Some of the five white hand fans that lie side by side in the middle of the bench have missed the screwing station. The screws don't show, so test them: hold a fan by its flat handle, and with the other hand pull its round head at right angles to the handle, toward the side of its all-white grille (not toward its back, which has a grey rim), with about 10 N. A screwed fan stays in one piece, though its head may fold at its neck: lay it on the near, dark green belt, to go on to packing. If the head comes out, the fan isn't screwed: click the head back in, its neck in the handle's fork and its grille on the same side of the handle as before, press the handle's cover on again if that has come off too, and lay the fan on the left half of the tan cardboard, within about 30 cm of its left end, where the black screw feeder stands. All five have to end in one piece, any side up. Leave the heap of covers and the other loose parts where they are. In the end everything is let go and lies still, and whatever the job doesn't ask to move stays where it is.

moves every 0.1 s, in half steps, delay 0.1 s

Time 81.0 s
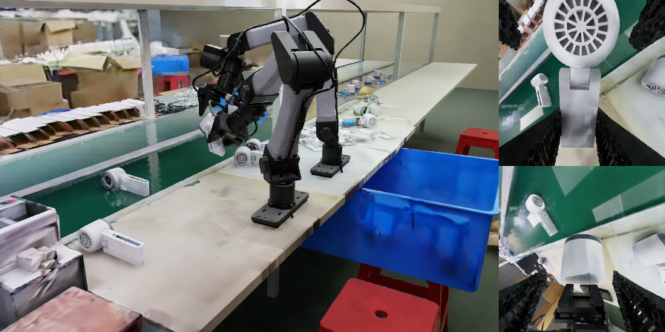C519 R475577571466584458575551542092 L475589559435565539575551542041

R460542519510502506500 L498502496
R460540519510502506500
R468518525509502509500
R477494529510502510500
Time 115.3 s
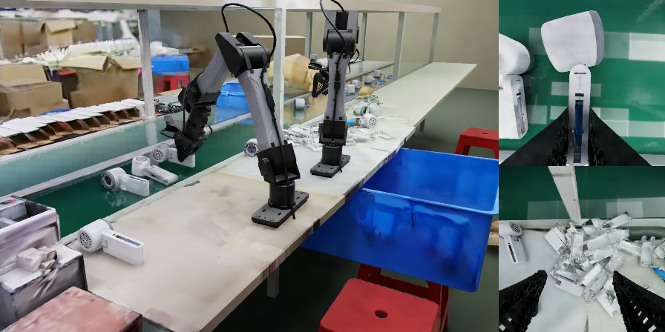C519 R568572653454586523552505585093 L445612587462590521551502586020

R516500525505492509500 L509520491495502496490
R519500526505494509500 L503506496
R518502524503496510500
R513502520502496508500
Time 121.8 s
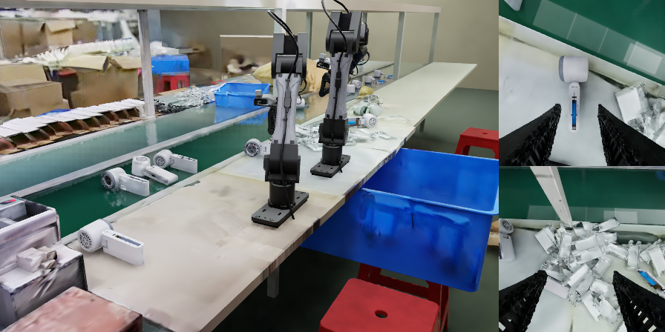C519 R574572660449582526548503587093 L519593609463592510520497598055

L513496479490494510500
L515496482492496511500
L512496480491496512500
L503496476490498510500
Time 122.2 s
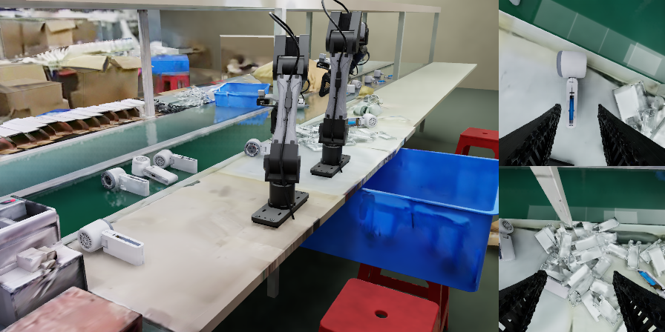C519 R574572660449582526548503587093 L521593610463592510518497598055

L497494479490498510500
L495494478490498510500
L495494478492498511500
L496496477492498511500
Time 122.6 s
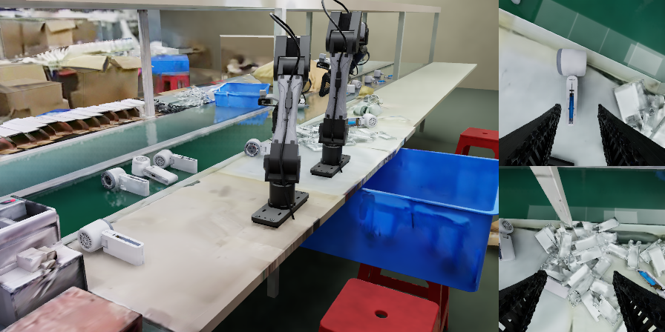C519 R574572660449582526548503587093 L522593610462592509518498598055

L497498479491498509500
L499498482492500507500
L498500488496500505500
L496500497
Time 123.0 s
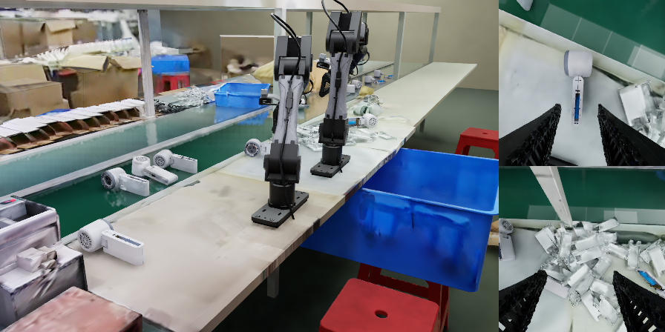C519 R574572660449582526548503587093 L521592607459591506517502598055

L498500501
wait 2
L502514499
L504528498
L507550496499502498500
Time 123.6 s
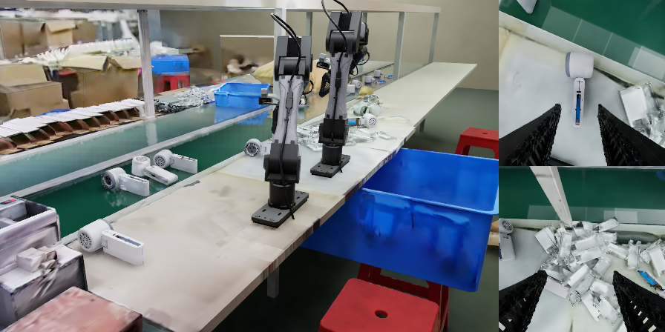C519 R574572660449582526548503587093 L521593607458591505517503598055

L509564500
L511562508505504497500
L510542515510504497500
L510536518511502496500
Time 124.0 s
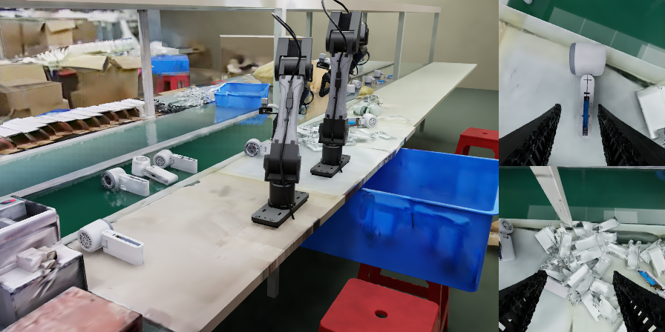C519 R574572660449582526548503587093 L521601604457590501518507598055

L508534518510502497500
L506534515508502498500
L506532515508502498500
L506534511505502497500
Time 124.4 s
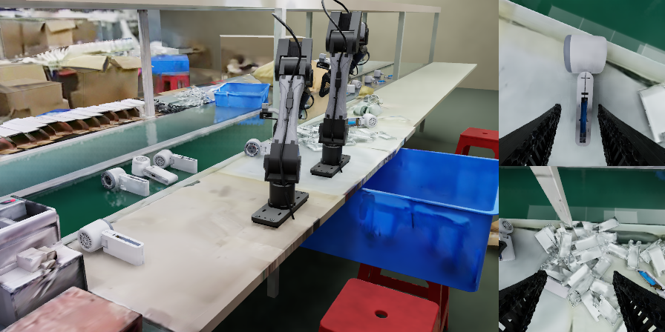C519 R574572660449582526548503587093 L522604605458591504518505598055

L506530511
L505530509
L505532509
L504532507
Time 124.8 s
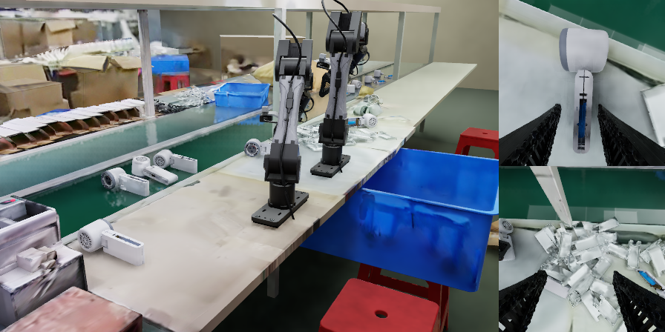C519 R574572660449582526548503587093 L522607605458591504518504598055

L504526507
L504520507
L504516507
L504514507
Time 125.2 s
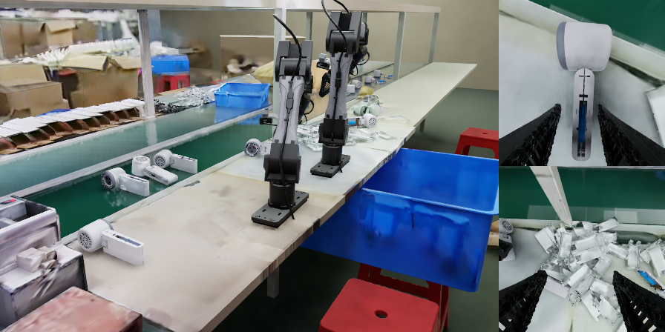C519 R574572660449582526548503587093 L522609605458591504518504598055

L504514507
L503512505
L504510503
L503506501
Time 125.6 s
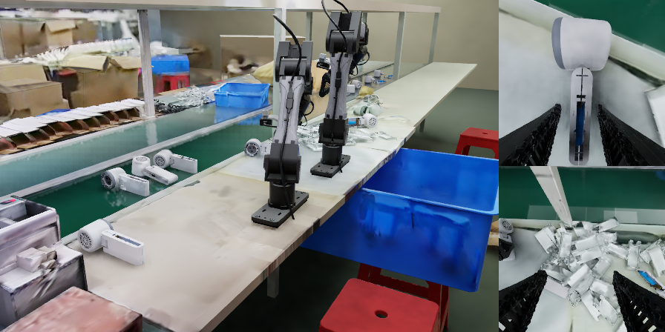C519 R574572660449582526548503587093 L522610606458591506518502598055

hold
hold
hold
hold
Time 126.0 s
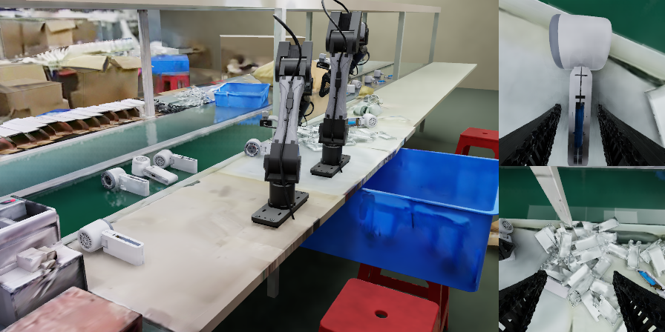C519 R574572660449582526548503587093 L522611606458591506518502598055

L502500499500502500460
L502500499500502500460
L502500499500500500464
L502498499500500500480
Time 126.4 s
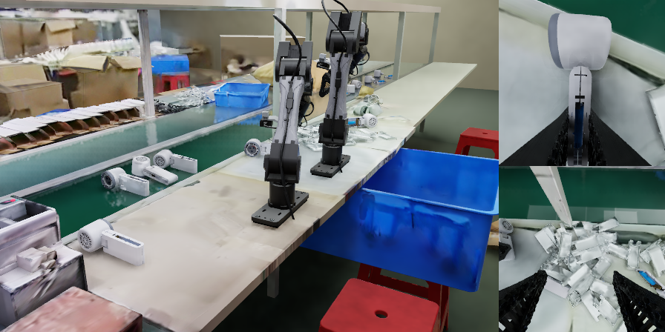C519 R574572660449582526548503587093 L522611606458591506519502598020

L502498499500500500481
L502498499500500500481
R489500492 L502486499
R480500484496502500500 L502472499
R459498468492504498500 L498448496
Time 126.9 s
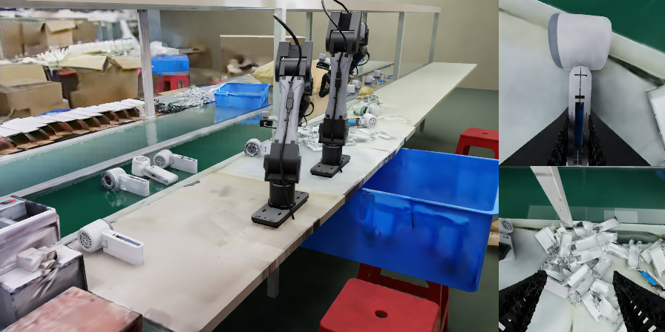C519 R574573659449582525548504587093 L522611606458591506519502598020

R441488455488506495500 L494424494498504501490
R447482458493506495500 L493420495
R448482456491510496500 L484412491500508504490
R446490452486512496500 L473408480502510508490
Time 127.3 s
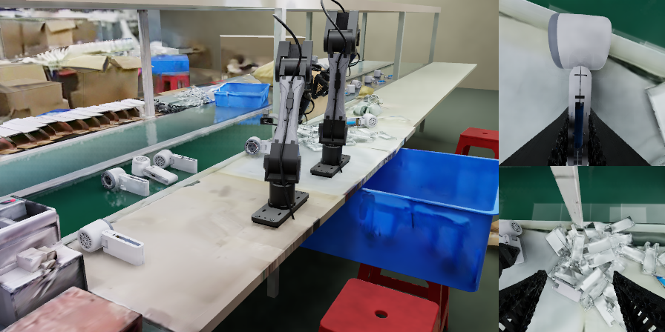C519 R566573653449584520548508587093 L522609605458591504521505598020

R434494443483512494500 L466398475503514510490
R452490458488510495500 L466404480506510511490
R454490457488512495500 L455418468503514514490
R452494454484514495500 L441438459499518519490
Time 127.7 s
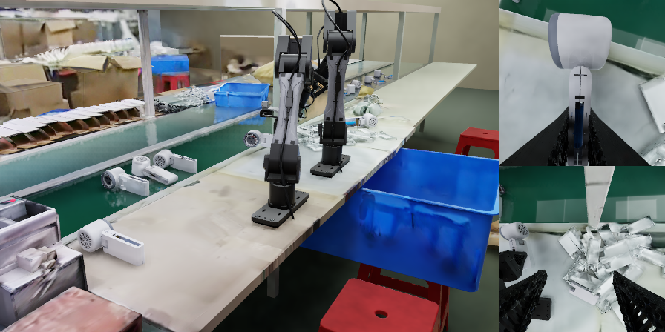C519 R556573646452586515549513586093 L522602603458590506528507596020

R439496442481514494500 L429446450498522522490
R452492454486512496500 L437442477508518518490
R456492453486516496500 L436438487512520518490
R451494449484516495500 L434440488513522520490
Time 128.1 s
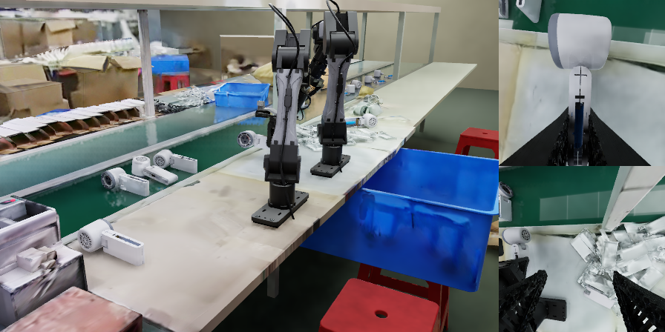C519 R547573639454588509551518584093 L516601593453588503537517591020

R438496438481514494500 L427444476512526521490
R453494453484514495500 L439444488512518518490
R459496454484518495500 L438444491513520520490
R454496450483518494500 L436446492514522522490
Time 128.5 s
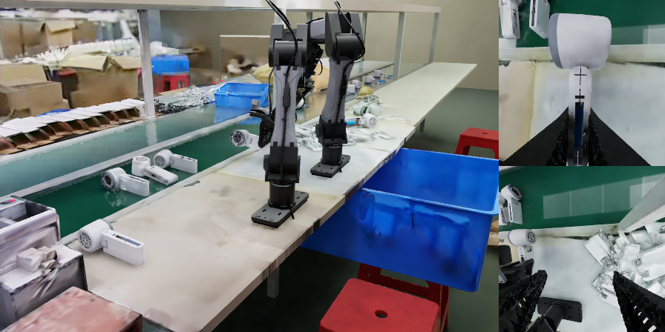C519 R537573631455589503553523581093 L509599587449586507547522585020

R441496439480516493500 L427450476511526524490
R458494452485514494500 L437446489513518520490
R462494455485518494500 L437444494514520522490
R457496451485518494500 L439446493514522522490
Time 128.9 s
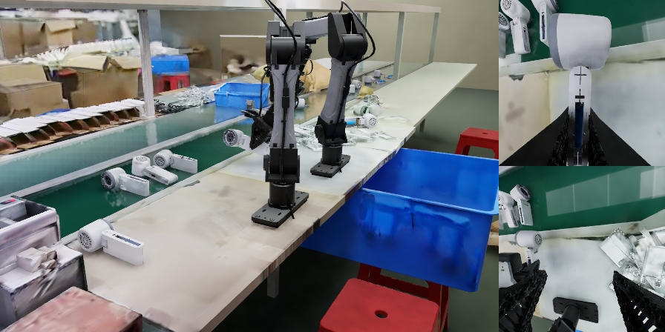C519 R528574623458591497555529578093 L502598580445583510556528578020

R442496441483516494500 L431450479513526523490
R457494455486516496500 L440448490514518522490
R456494462488520495500 L440446494515520524490
R451494461488520495500 L438446495515522524490
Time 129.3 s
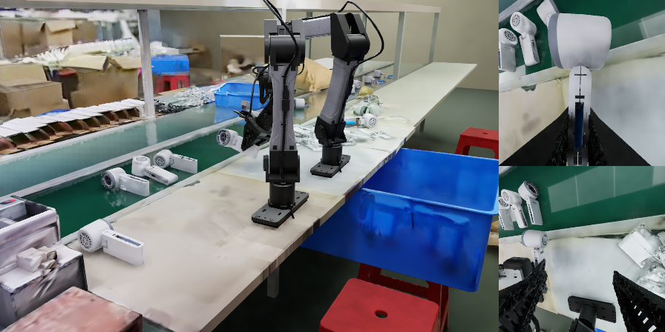C519 R519574614460591489558534574093 L496598574442580515564533569020

R437494452485516494500 L430448481514526525490
R450494471489516497500 L441446492514518522490
R446494477489518497500 L442446498515520524490
R435488474491518500500 L441448496515524524490
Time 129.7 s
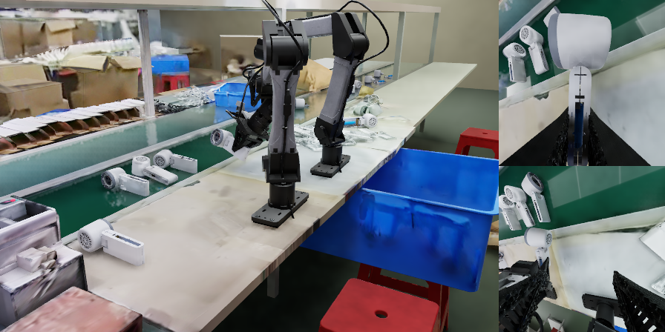C519 R512575605464592482563538568093 L490597567440577521570539559020

R420484462489514501500 L431450483514526525490
R435482477492514502500 L445446496516520521490
R433482478492516502500 L455446509520520519490
R426482470490516503500 L458450511519522517490
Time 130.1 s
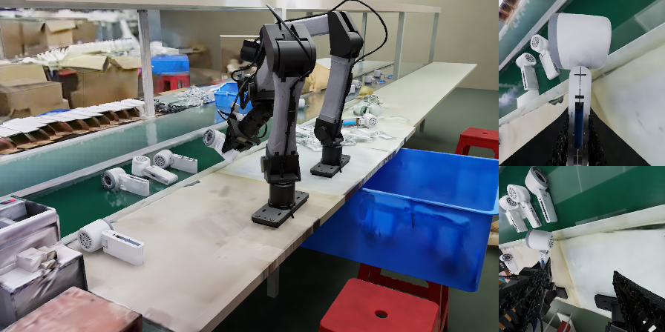C519 R504576598467592477566540564093 L483596561437574525574546549020

R414482456486514503500 L452452499519522517490
R431482470489514504500 L458450507520516516490
R429482471487514505500 L467448518522514515490
R424482462485514506500 L473448526524514514490
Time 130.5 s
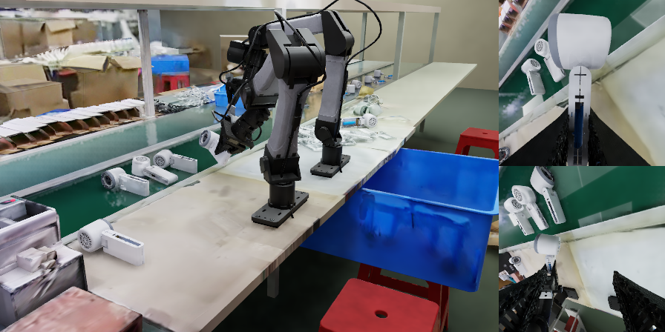C519 R495576592469591473570541559093 L478596556437572528576550541020

R414482451485512506500 L470450521523510513490
R426482461485510506500 L473448522525506512490
R433480469487512505500 L478446526526504511490
R440478474488512507500 L481448528526502511490
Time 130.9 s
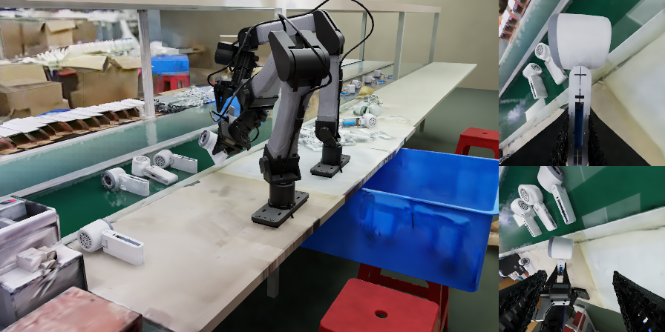C519 R486576585470590468572543554093 L477596555437572531577552536020

R443480472489508506500 L482450526526500511490
R449482473489508506500 L480450527527498508490
R453482480492506507500 L482450526527496508490
R459482484492506507500 L484454525525496509490
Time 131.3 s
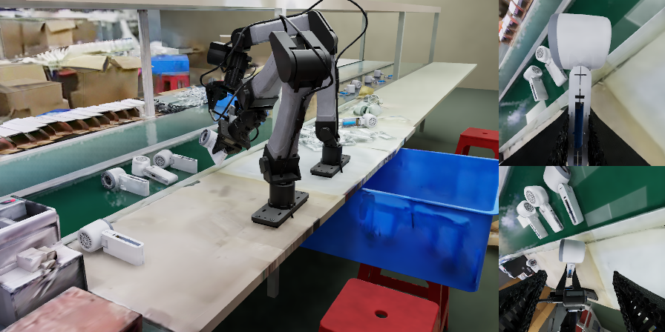C519 R481576581470589466574545550093 L476595556437570533577552536020

R462482485493504508500 L487464523519498506490
R463482486493504508500 L491476516514498504490
R464482484495504507500 L494486510508498502490
R462482485495504507500 L497490506
